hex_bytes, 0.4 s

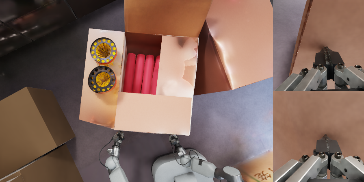R 295 1396 -229, -38 31 87, 82 -32 47, 0. L -118 1303 -195, 22 47 85, 93 -38 -3, 0. Camera 1794, 0 100 8, 100 0 0

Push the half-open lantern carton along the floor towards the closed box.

7F27A87C17FA7FC804FFF7817CB7CB800800800FFF
